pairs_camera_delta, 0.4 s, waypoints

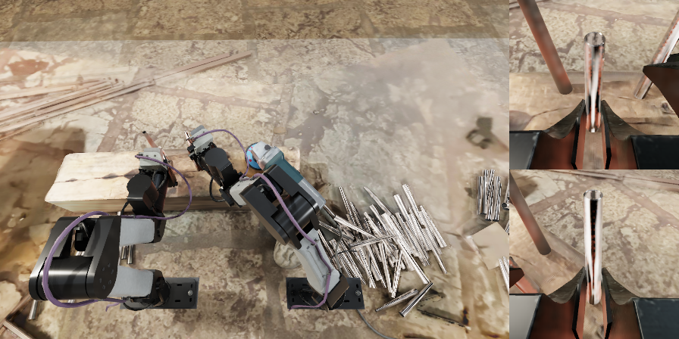R -202 -70 838, -66 -62 42, 75 -59 31, 15. L -277 -21 814, -3 -80 60, 100 -3 1, 15. Camera 808, -1 -42 -91

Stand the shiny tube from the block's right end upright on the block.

R: position x=+2 y=-1 z=+3 rotation rx=-0.1 ry=+0.4 rz=+0.9 grip=-15 | L: position x=+0 y=-1 z=+0 rotation rx=+0.4 ry=+0.0 rz=+0.0 grip=-15
